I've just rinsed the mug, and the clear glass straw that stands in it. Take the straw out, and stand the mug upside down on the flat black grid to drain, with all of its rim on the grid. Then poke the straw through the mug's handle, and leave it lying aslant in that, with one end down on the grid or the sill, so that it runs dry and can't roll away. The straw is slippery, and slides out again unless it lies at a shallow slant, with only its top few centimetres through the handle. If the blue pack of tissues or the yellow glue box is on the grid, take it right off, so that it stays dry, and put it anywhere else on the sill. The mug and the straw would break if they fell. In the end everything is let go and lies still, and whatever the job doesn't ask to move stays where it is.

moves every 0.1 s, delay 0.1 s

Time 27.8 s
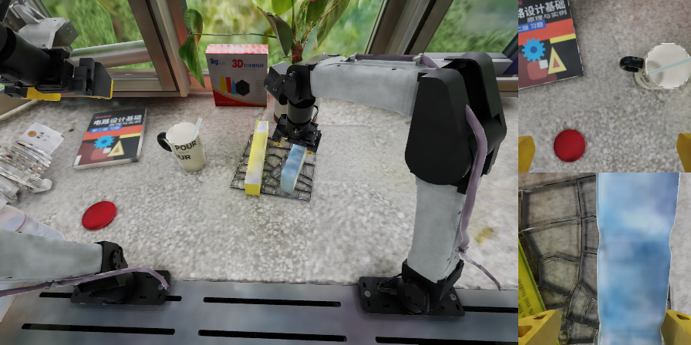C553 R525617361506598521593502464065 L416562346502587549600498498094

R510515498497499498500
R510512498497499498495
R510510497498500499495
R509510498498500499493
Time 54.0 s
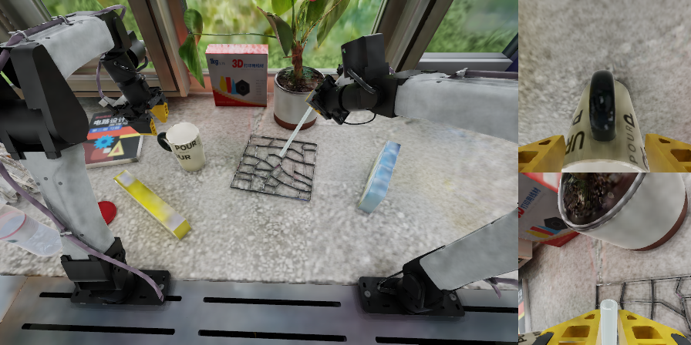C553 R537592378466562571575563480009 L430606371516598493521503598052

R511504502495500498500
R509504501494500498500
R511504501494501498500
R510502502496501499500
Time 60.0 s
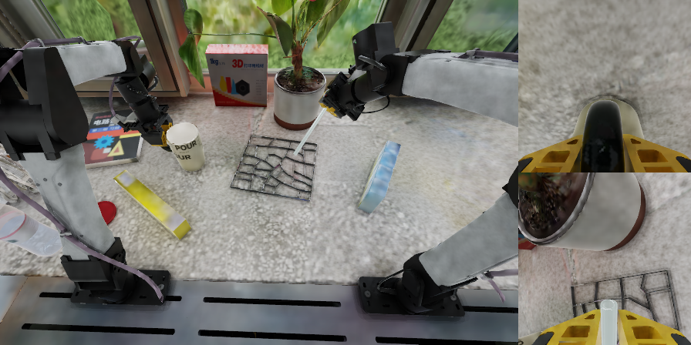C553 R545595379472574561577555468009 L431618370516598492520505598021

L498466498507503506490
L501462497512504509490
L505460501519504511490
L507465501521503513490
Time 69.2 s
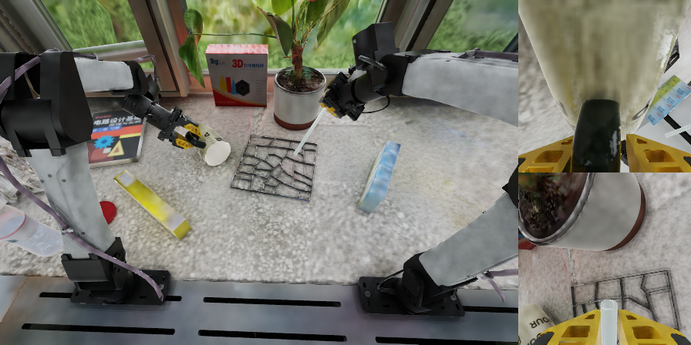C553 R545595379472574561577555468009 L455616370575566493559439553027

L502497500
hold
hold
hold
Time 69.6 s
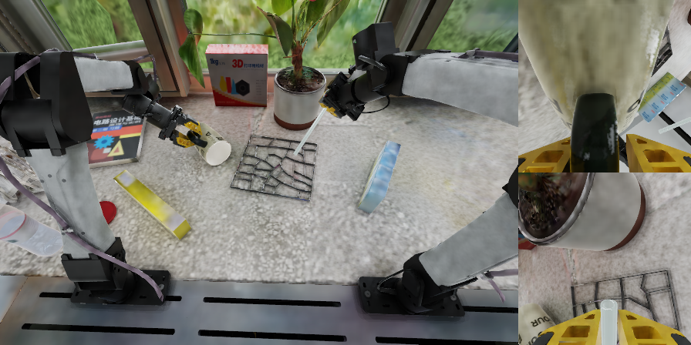C553 R545595379472574561577555468009 L456615370577564493557438554027

hold
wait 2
L500500500499500500473
L500500500500500500473
L500500500500500500481
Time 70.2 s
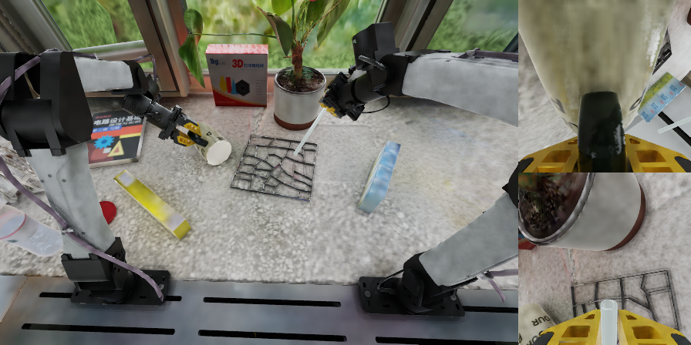C553 R545595379472574561577555468009 L456615370577564493557438554020

L500501500500500500481
L500501500500500500481
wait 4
L499494501
L499488502499499501490
L499479498499495506490
L499472495499491510490
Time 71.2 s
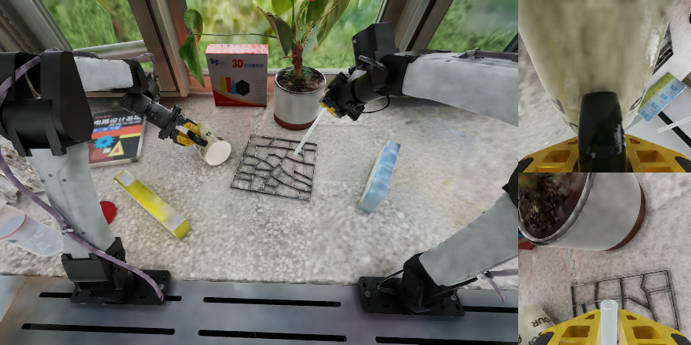C553 R545595379472574561577555468009 L456615370576564492557440556020

L503467494506490515490
L508463492514490517490
L516463490518491517490
L519467486518491517490
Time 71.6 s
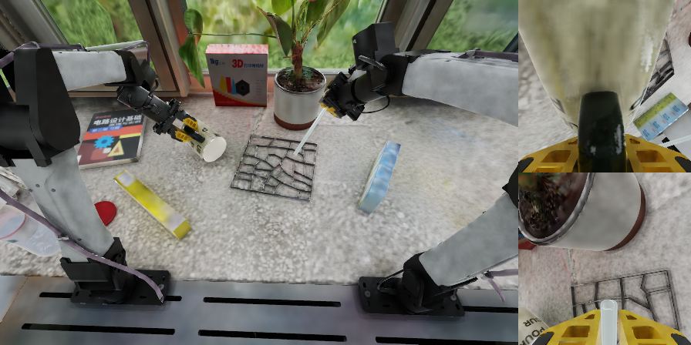C553 R545595379472574561577555468009 L455610370565576504560445558020

L518473485517490517490
L516478486517489518490
L517479487518488519490
L517478489519488519490
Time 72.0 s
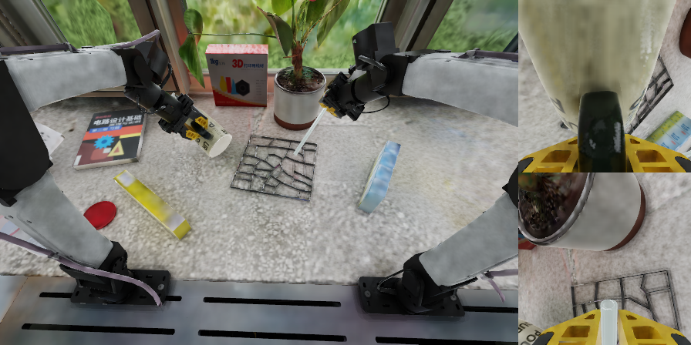C553 R545595379472574561577555468009 L463604366551584521566447553020

L518478489521488519490
L518479490522487520490
L519480489523486520490
L520480490524486520490
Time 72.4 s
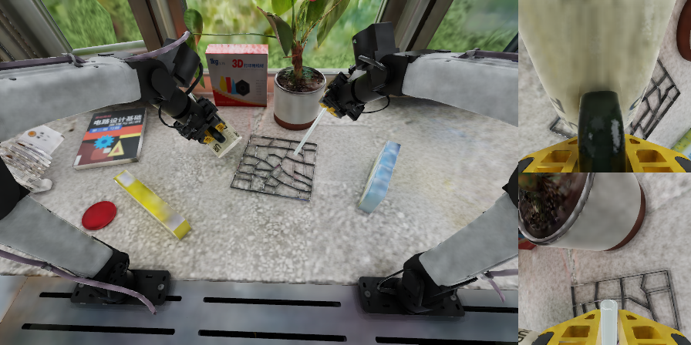C553 R545595379472574561577555468009 L476602359532587537574452548020

L519481491525486520490
L518481493526486520490
L519484496526486520490
L520488499525486520490
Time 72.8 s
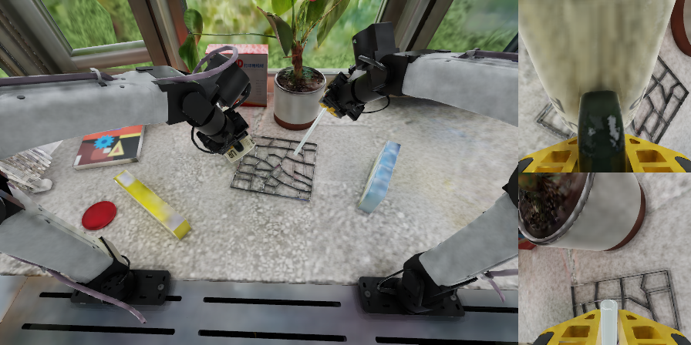C553 R545595379472574561577555468009 L488602351514584552581460543020

L522488502525487520490
L523483503527488519490
L522482505529490519490
L522483505530491519490
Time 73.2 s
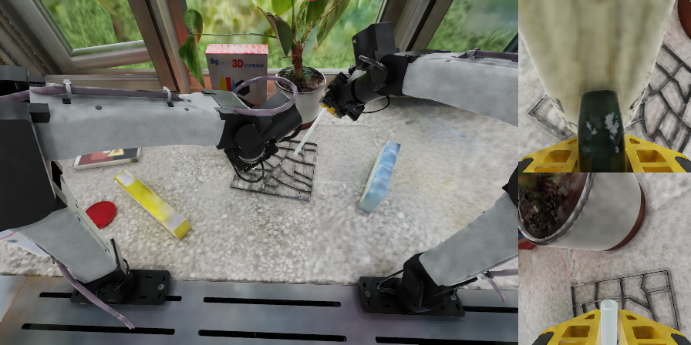C553 R545595379472574561577555468009 L497608346496580560586472542020

L518486506529493520490
L517486507530495520490
L513489506527498520490
L511492505525500521490
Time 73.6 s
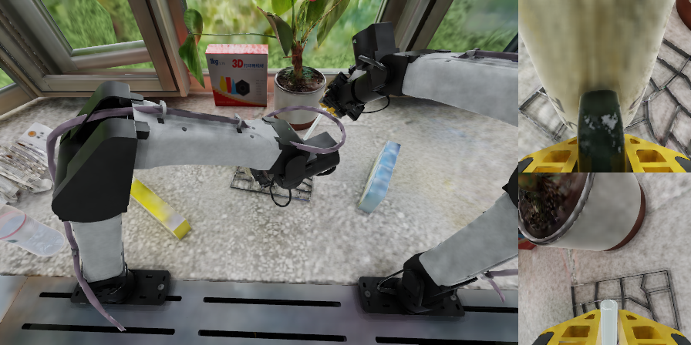C553 R545595379472574561577555468009 L505615343478569569590487541020

L507495506521501516490
L505495508519502510490
L503486509517502506490
L502487509516502504490
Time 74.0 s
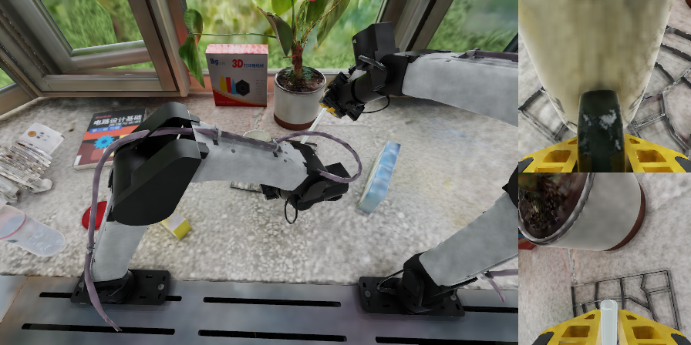C553 R545595379472574561577555468009 L506622342468560573591499540020

L502491508515502503490
L501495507513502504490
L498494505512502505490
L497497503510502506490
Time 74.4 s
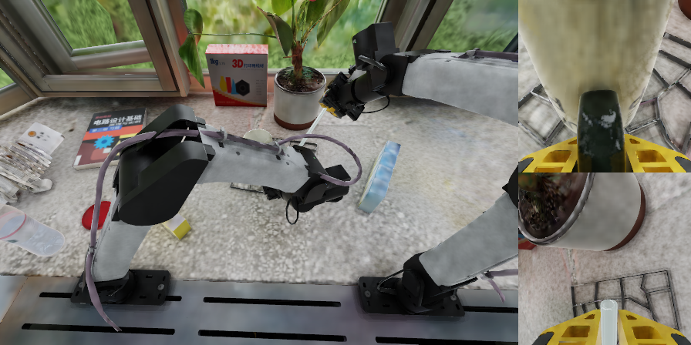C553 R545595379472574561577555468009 L507623344469557576591496540020

L497499502510502505490
L497501502509502505490
L497503501508502505490
L497505500507502505490
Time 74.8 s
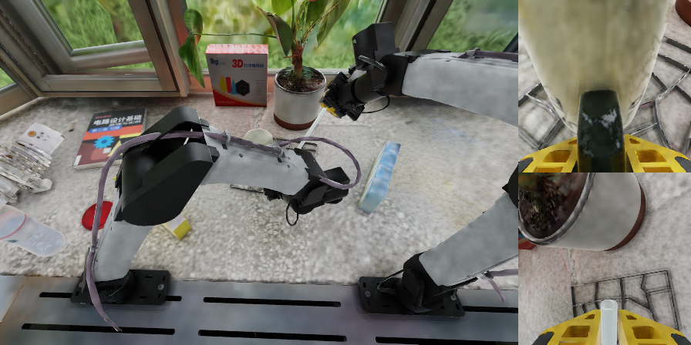C553 R545595379472574561577555468009 L508623344469555578591495540020

L496506500506502505490
L496505499505502505490
L496504498504502505490
L496504498503502505490
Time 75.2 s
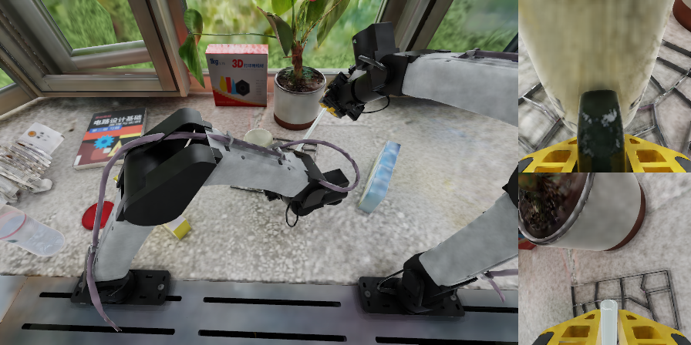C553 R545595379472574561577555468009 L508624345469553579592493540020

L496504498503502505490
L496503498502501505490
L497502498502501504490
hold
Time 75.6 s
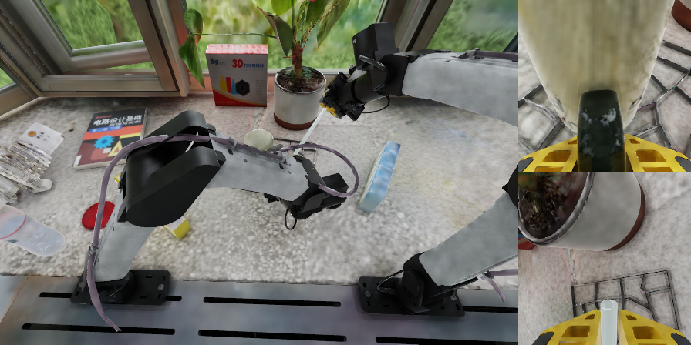C553 R545595379472574561577555468009 L507625345469550581592495538020

hold
hold
hold
L499500500500500500529
L500500500500500500529
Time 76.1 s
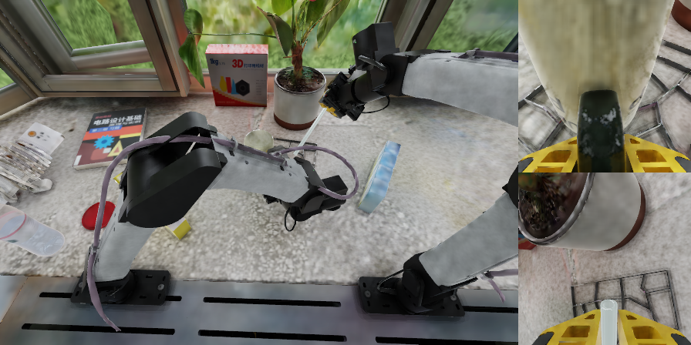C553 R545595379472574561577555468009 L507625344469549581592496538023

L505492489500500500521
L511484477
R501513498495501502500 L517478469500501493507
R502526496489503504500 L522475467501501484507
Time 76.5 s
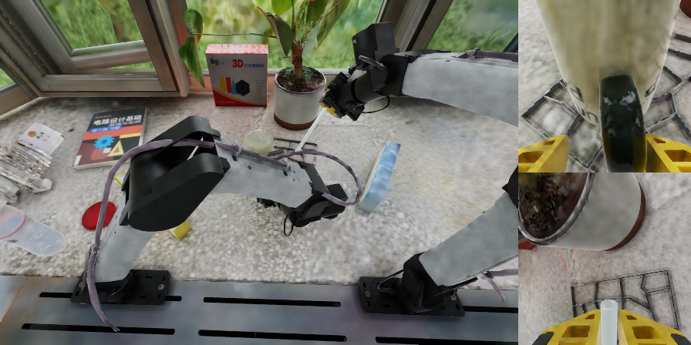C553 R545595379472574561577556468009 L506624339466548581593503537049

R503538495482505505500 L511476468499503478518
R502544495479506506500 L501473468498505472515
R501539498480507506500 L490469467497509472508
R500532501482507506500 L485471466498512476500
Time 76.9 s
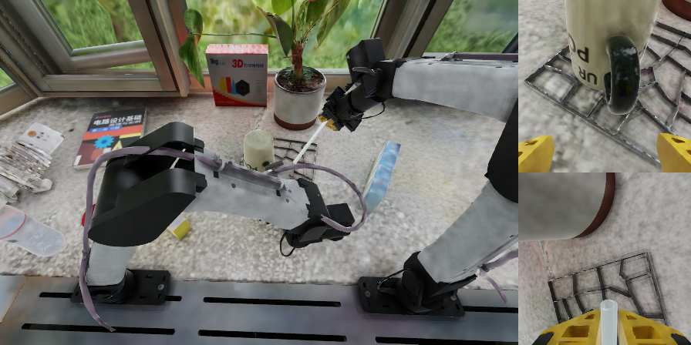C553 R547608377473584546573549453009 L508621328480553582594486532068

R500530502483508505500 L490479476498509486500
R500531502484509504500 L496487488498505494500
R499521502489507503500 L502491497499502497500
R499519501490507502500 L502492499499502497500
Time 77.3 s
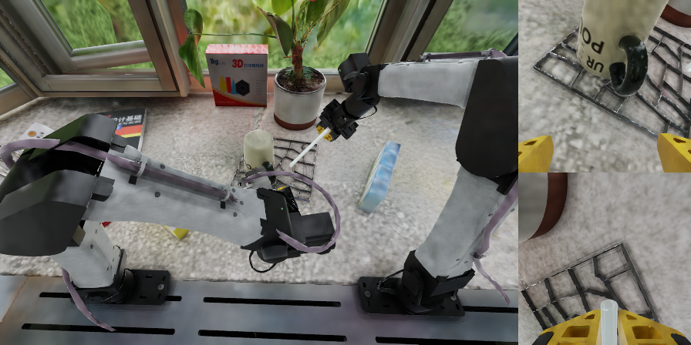C553 R548620376473591531567541438009 L504617321495556583593472525069

R499516501491507501500 L503490499499501497500
R499518501491507501500 L503490499499501497500
R499516500492506501500 L503489500500501497500
R497513499493506501500 L504491500500501497500
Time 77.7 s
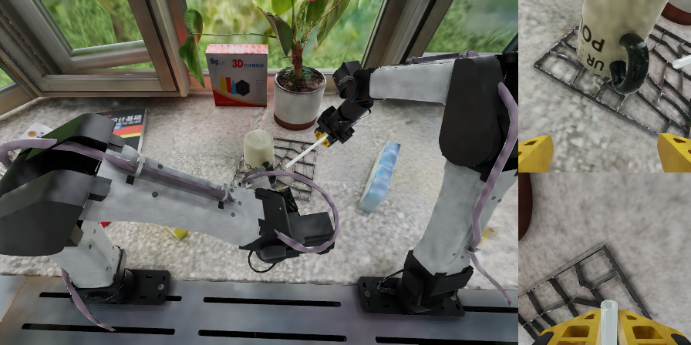C553 R548626375474594523563534430009 L504617321496556582593472524069

R496509500494505500500 L502494500
R495508499494505500500 L502497500
R495508499495505500500 L502499500
R494509499495504500500 L502499500
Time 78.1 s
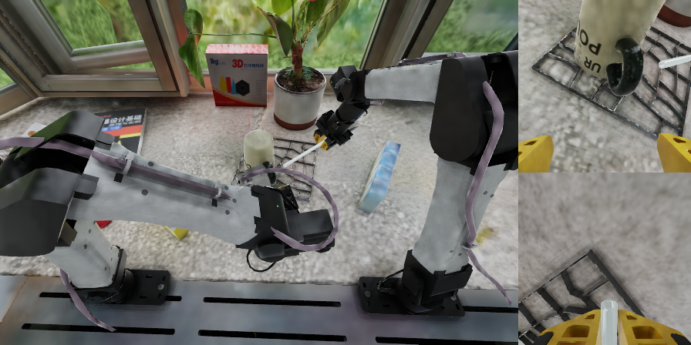C553 R548629375475595518558529424009 L504615321497557582593471524069

R493509498494504500500 L502498500
R493508498495503500500 L501498500
R493505498497501500500 L502498500
R493503499 L502498500
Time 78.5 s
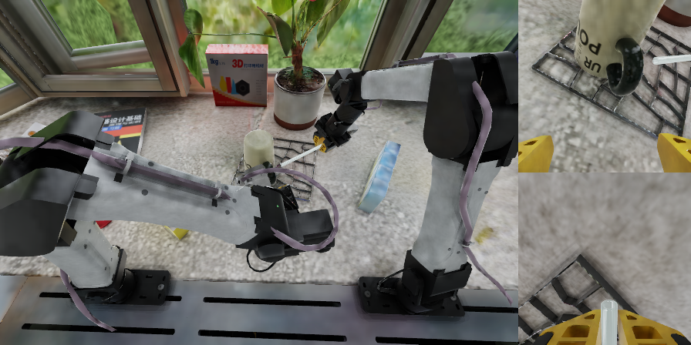C553 R547631374476596514555525420009 L504615321497557582593471524069

R493501500 L502499500
R494502499
R494502499
R494502499
